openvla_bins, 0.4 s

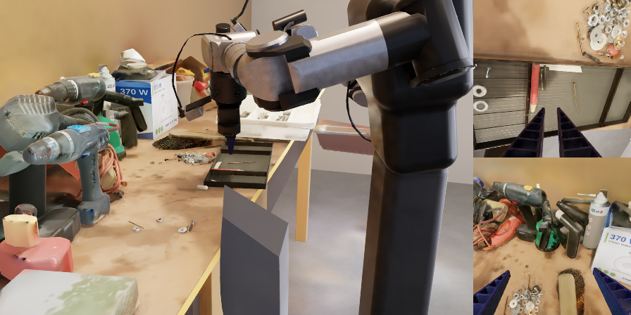R -76 -242 1469, -94 33 -12, -23 -31 92, 103. L -17 -22 1322, -4 81 59, -3 -59 81, 18. Camera 459, 0 -95 -31

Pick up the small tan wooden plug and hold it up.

128 128 128 128 128 128 255 112 141 96 109 147 134 46
